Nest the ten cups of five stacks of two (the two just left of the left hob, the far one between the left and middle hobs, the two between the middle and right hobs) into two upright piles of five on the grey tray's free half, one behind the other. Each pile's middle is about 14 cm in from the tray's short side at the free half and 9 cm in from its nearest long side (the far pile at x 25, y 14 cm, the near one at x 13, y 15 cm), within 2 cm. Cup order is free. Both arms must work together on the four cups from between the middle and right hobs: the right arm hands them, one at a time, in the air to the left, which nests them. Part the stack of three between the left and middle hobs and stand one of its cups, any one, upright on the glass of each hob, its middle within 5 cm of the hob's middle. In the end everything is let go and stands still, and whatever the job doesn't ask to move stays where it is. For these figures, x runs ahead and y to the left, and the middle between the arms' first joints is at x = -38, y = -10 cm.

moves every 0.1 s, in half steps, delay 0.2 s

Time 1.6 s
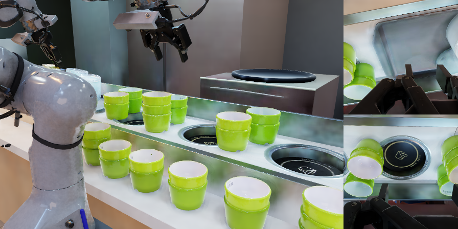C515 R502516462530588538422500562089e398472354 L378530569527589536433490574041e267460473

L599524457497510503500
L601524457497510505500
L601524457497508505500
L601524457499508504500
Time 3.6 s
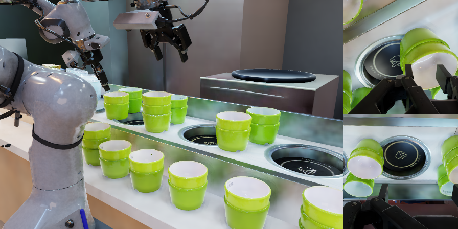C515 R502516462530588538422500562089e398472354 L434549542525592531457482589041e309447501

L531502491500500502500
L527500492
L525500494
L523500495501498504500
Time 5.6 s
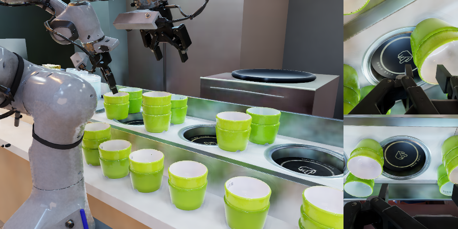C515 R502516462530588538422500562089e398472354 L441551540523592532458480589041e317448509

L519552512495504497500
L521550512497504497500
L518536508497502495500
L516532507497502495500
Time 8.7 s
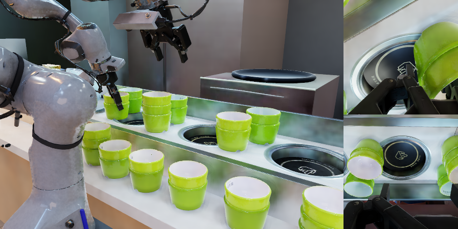C515 R502516462529588538422499562080e398472354 L445569545524592530459482589032e328453522

R557528500499490504475 L500500502500500500483
R562528501497490503485 L500500502500500500484
R562526503497490503495 L498480500500500500484
R562522504497490503500 L498462500
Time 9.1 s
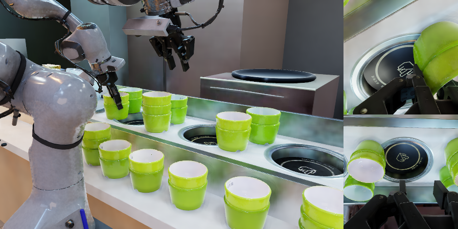C515 R507521462526588539420497560042e402468356 L445569545524592530459482589017e328452522

R562522504497490503500 L494432501
R562520504497490503500 L491404504
R550512505497492503500 L489414505
R550514505497492503500 L462426513505502503490
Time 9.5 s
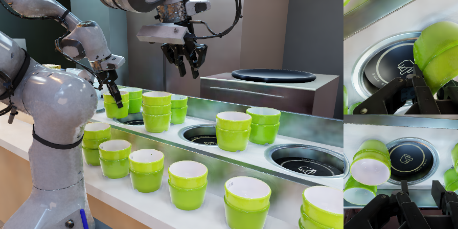C515 R514525461522589539418496557040e408462360 L446566545525593529458483589017e326452521

R552514505498490502500 L438444516505502505490
R558518503498490502500 L413466524503502505490
R561522505498490502500 L399478533503502505490
R562522504499490504500 L397484542
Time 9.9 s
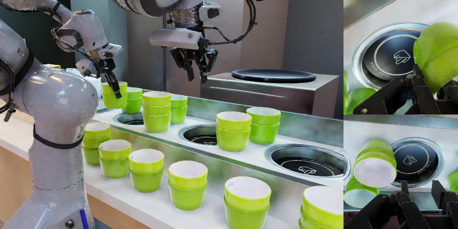C515 R520529461519590539416494555040e415458363 L443557546525592529458484589017e320449514

R563524506499488504500 L399486551
R563522508499488504500 L407488560
R564522510499490504500 L416488564
R564522510499490504500 L427488569
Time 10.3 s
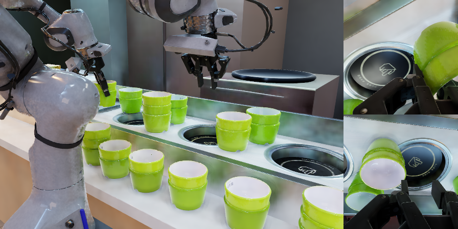C515 R528533460516591538414493551040e423454367 L429557552523593529459483589017e312447507

R564522510499490504500 L437490574
R566522510499490506500 L450490579
R566524510501490506500 L459492583
R567524508499490504500 L470492587
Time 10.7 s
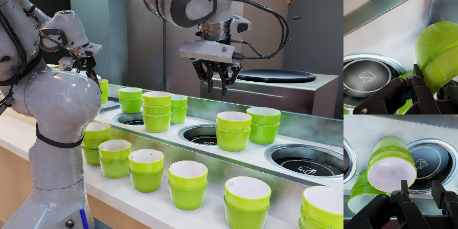C515 R535537460512592538412492547040e431451372 L419557564523593530458482589017e307446504

R565524508499490504500 L478494587
R565524508499490504500 L491498588
R565522508499490504500 L502502590
R565524506499490504500 L513502593
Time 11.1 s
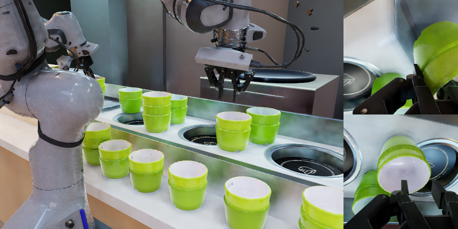C515 R543542460508592538411489544040e439449379 L413556577523592531458480589017e307446506

R562524504497490507500 L522502598
R546514504497492505500 L524502572
R544512505497492505500 L527502568
R540510505499492504500 L528502563
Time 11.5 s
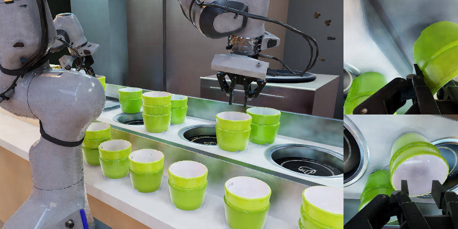C515 R551546460505592538409488541040e446447387 L411557590523592531458481588017e309446511

R538508504499492506500 L527500564
R530504504499494504500 L522498551
R528502504499496504500 L521500547
R524502505 L519498541
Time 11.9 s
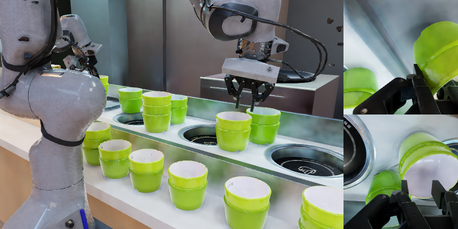C515 R556549460502593538409487538040e451447394 L413558598524592530457482589017e312447517

R522500505501494504500 L519498539
R519500504500494502500 L517498537
R517498504 L516498535
R515498505 L516498533
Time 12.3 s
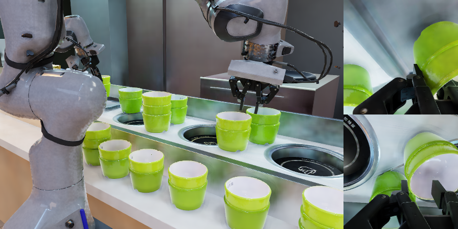C515 R558551460501593537408486537040e453447399 L414558602524592530458482589017e314448520

R515498505 L515498531
R515498505503496503500 L513498530
R511496504 L512498524
R509494504 L511498520
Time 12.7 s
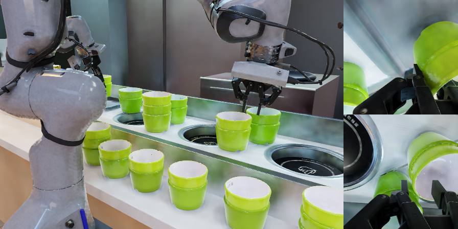C515 R560552460501593536408487537040e454447402 L415558605524592530458482589017e315449523

R507492505 L509496514
R505490505 L507496513
R503490505 L507496511
R503490503 L507496511
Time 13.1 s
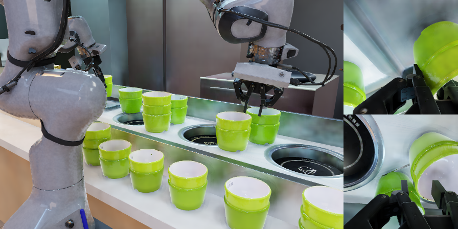C515 R561552460500593537408486536040e455448404 L415558607524592530458482589017e316449524

R503494503 L504498509
L503500505
hold
hold
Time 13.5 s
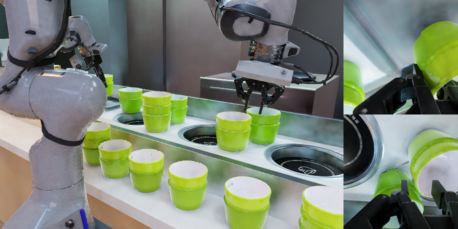C515 R562551460499593538408485535040e455448405 L416558608524592530459481589017e316449525

hold
hold
hold
hold
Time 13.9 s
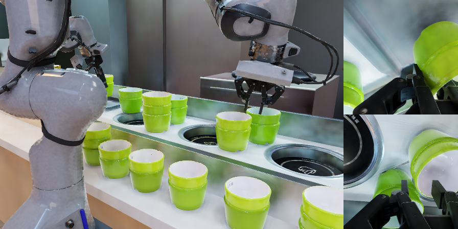C515 R562551461499593537408485535040e455448405 L416558608524592530460481590017e317450525

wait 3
R499518506 L498514500
R499532513 L498528498502498500490
R499544515 L498538498
R498540511 L500532498
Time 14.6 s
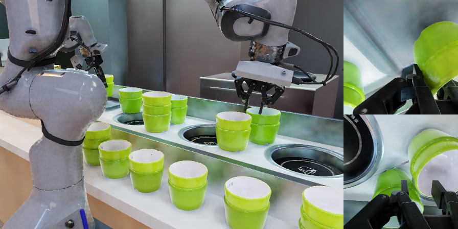C515 R562551461499592538408484535040e456448406 L416558608523592530460481590017e317450526

R500540508 L502530500501498494490
R502536508 L502526502503498493490
R504532507 L502524500503498493490
R502530508 L502524500503496493490
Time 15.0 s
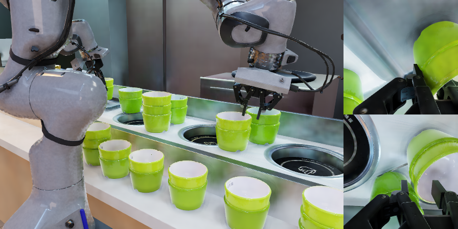C515 R561556463497593538408483534040e457449410 L416563608522593530461481590017e318450527

R502530508 L502522500503496493490
R502530508 L502520500503496493490
R500530508 L502520498501498496490
R501526504 L502516498
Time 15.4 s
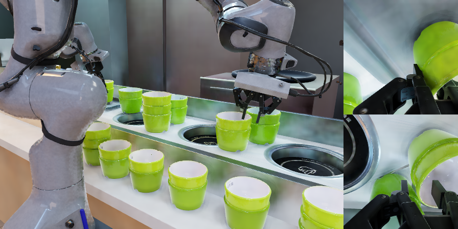C515 R561559464497593538408483534040e458449413 L416565608523592530460480590017e319451529

R500520502 L502512498
R500514500 L502506500503498493490
R500510500 L502504500503498493490
R500508500 L502504498503496493490
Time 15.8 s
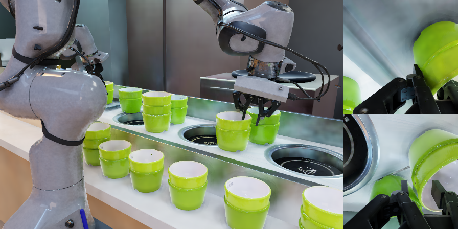C515 R561561465497593537408483534040e459450415 L416567608523593530461480590017e319452530

R498508500 L502504498501496496490
R498504498 L501504496
L503502495
R497498497 L503500495
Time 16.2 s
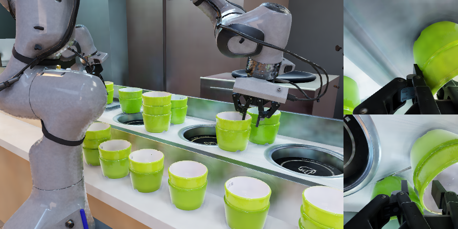C515 R561562465499593537408485535040e459450416 L416568608524592531459480589017e319452530

R498496498 L502500498
R498496500
R497494503
R497494503
